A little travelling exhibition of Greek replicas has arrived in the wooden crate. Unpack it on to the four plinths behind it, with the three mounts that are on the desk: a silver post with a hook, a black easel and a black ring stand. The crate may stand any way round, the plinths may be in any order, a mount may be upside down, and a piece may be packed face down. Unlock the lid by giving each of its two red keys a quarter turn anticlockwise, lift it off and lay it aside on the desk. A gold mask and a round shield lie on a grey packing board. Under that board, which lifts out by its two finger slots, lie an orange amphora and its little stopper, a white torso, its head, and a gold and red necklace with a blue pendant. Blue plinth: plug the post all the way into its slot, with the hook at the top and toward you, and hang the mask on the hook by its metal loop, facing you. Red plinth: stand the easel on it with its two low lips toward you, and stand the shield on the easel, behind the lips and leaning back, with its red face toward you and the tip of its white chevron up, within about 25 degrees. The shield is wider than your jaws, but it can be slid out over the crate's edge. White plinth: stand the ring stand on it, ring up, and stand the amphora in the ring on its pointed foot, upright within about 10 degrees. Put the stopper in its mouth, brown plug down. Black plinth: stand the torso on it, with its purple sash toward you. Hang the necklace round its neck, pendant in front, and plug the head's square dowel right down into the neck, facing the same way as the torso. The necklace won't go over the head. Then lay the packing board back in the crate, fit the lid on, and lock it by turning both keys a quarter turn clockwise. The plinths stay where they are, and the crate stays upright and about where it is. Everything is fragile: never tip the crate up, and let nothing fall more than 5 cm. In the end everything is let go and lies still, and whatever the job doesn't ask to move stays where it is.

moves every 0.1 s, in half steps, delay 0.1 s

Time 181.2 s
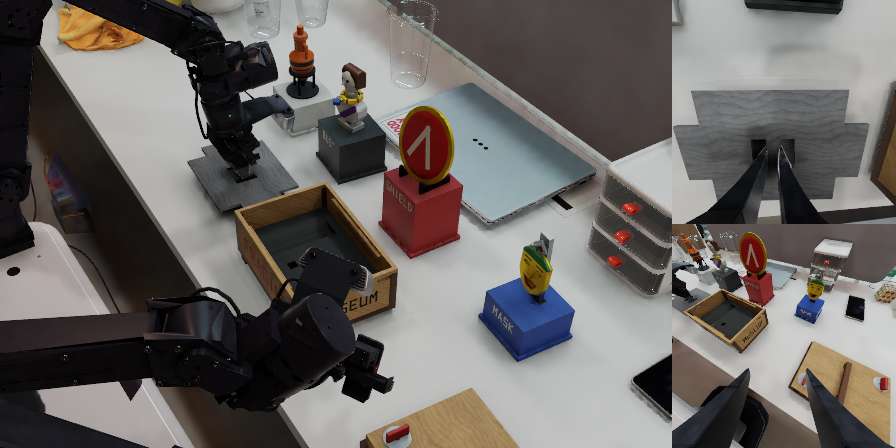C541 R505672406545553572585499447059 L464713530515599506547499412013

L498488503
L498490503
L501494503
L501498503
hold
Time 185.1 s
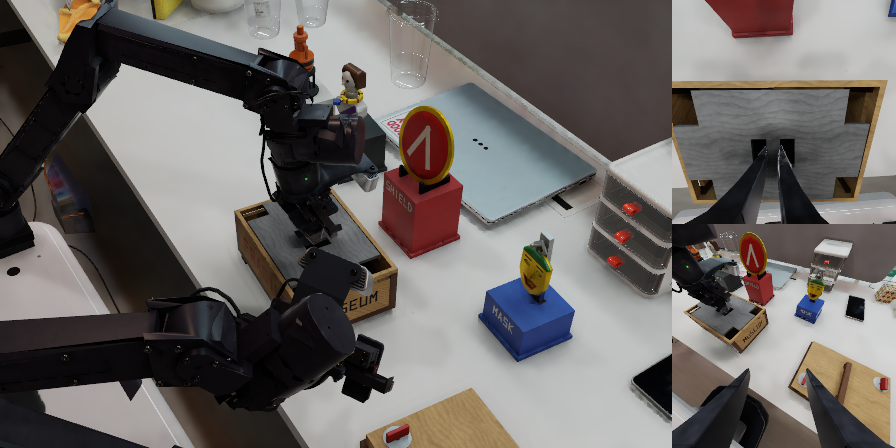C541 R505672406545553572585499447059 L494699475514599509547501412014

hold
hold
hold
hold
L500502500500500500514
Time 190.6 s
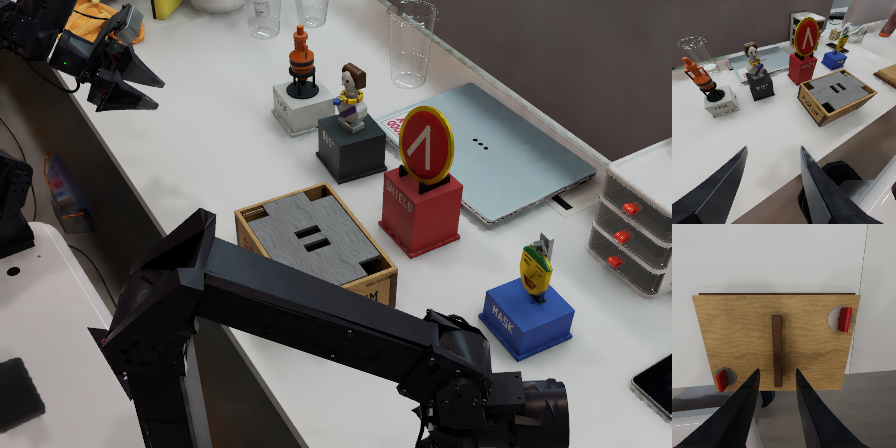C541 R535700369516599506542498409038 L436671523584554504505499400059

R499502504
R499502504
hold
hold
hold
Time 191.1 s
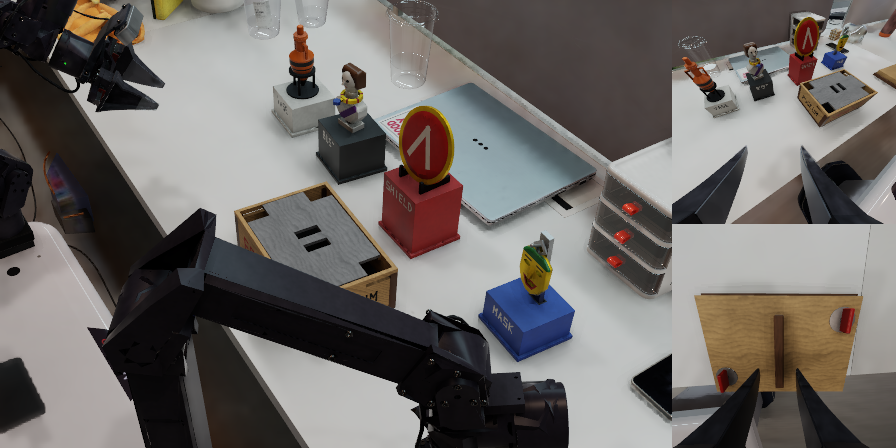C541 R535701370516598507543499410038 L436671523584554504505499400059

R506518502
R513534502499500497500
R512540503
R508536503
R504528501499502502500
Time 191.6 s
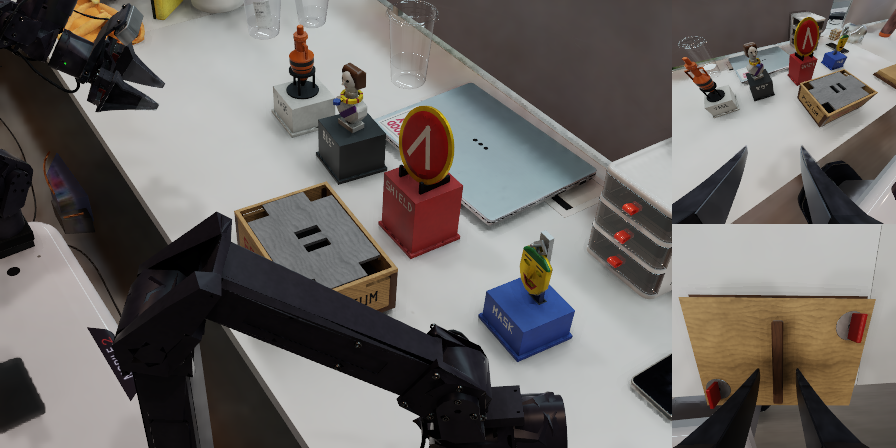C541 R536707370517598507544499410038 L436671523584554504505499400059

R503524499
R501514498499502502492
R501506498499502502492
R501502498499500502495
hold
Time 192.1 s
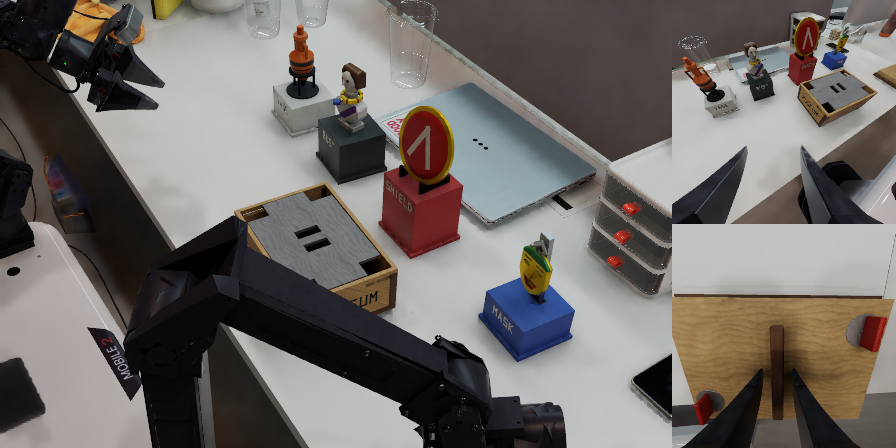C541 R536710370516598507544499410031 L436671523584554504505499400059

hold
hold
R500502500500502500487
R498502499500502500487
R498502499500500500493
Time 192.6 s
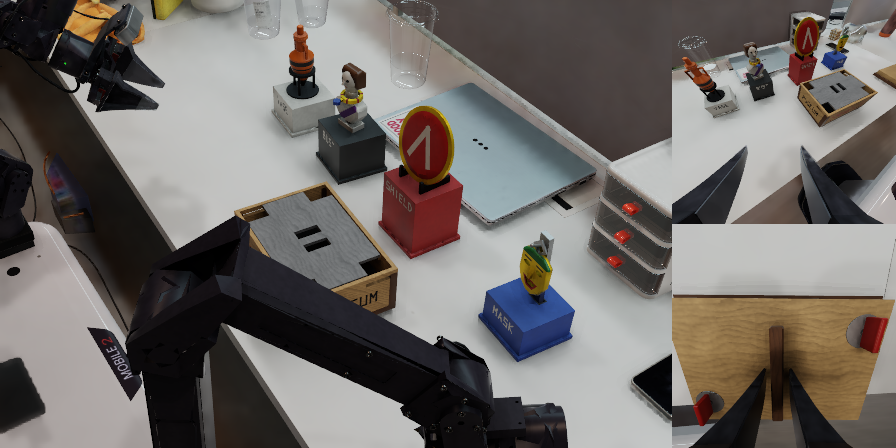C541 R537710370516598507543499410019 L436671523584554504505499400059

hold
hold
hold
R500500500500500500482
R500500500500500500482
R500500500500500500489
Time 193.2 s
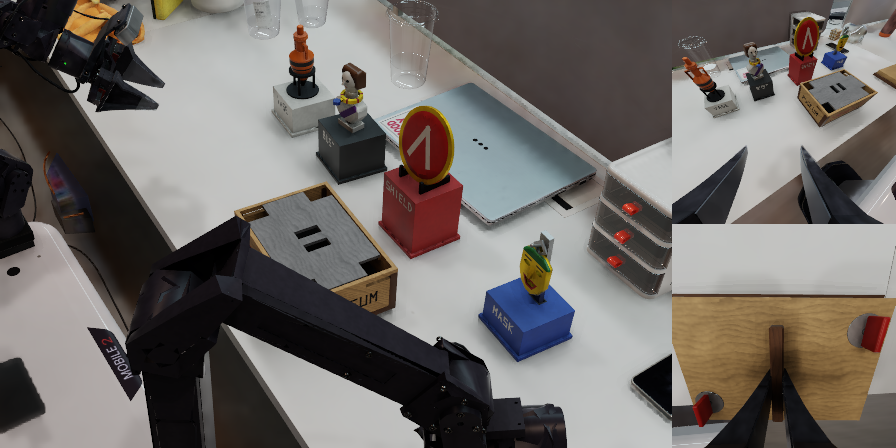C541 R536710370516598507543499410012 L436671523584554504505499400059

R500498500500500500489
R500498500500500500489
R497488501
R493474500499500504490
R497460501499500502490
R507450500501500496490
R507466500
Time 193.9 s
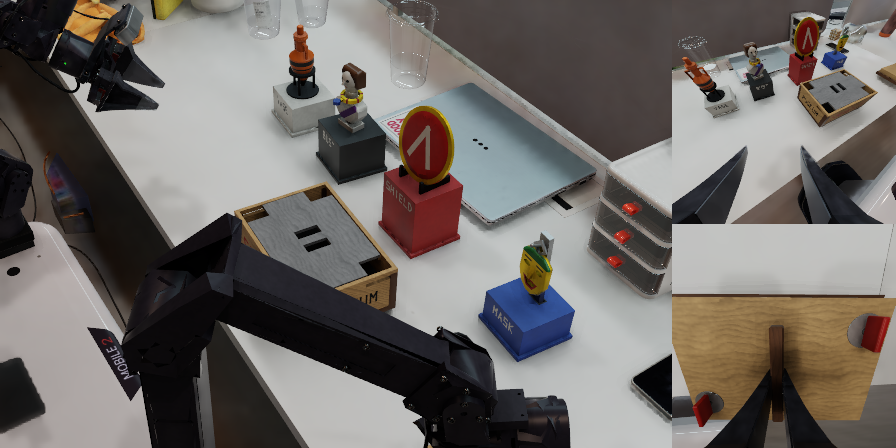C541 R536705370515599507543499410012 L436671523584554504505499400059

R503484502
R501494503
R502494501
R503494502
R503494502
R503494502
R502496501
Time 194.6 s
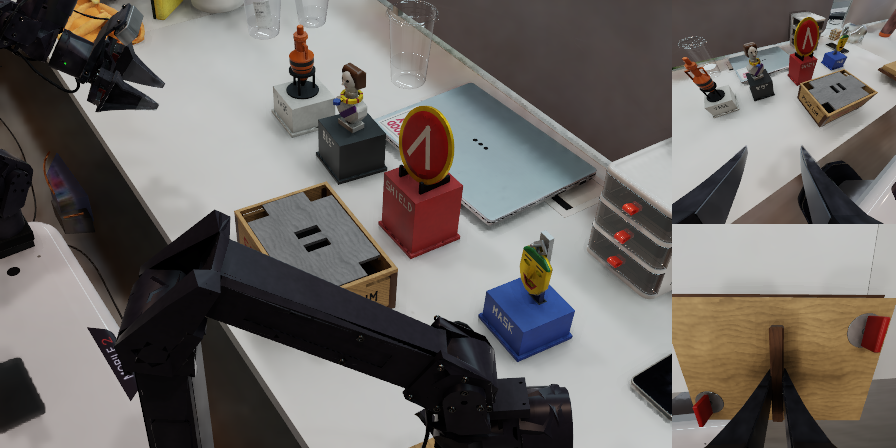C541 R536703370516599507543499410012 L436671523584554504505499400059

hold
hold
hold
R485486519501504503490
R470474538498508506490
R455458564499508504490
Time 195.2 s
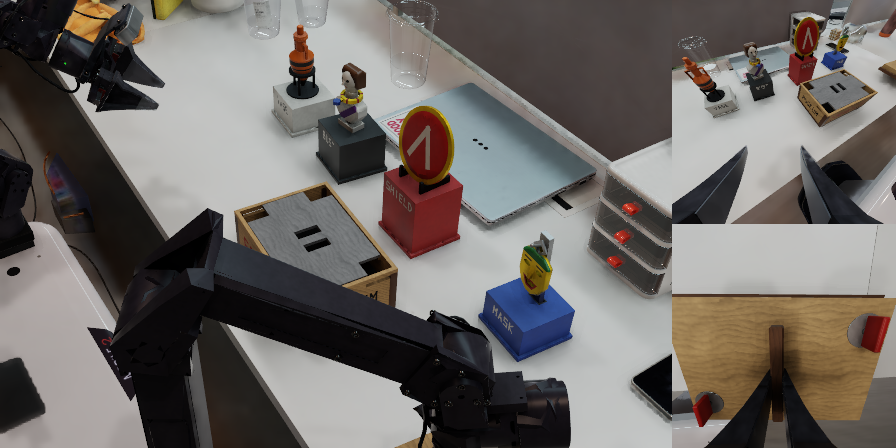C541 R534700374515599507543500409012 L436671523584554504505499400059

R448450578498510503490
R441446595499508502490
R440448604497508501490
R437456609497508501490
R438460610498508499490
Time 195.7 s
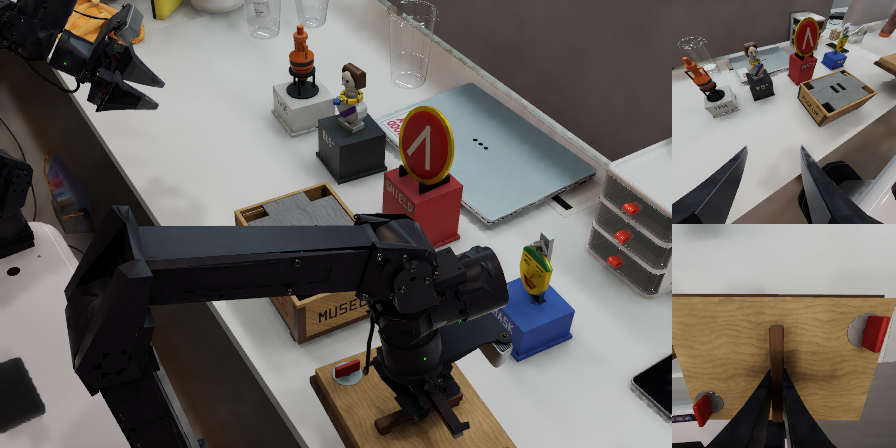C541 R521687399515599507542500409012 L436671523584554504505499400059

R437468612498506499490
R441474614498506499490
R444484616496506499490
R447488619497506498490
R450494623497504498490
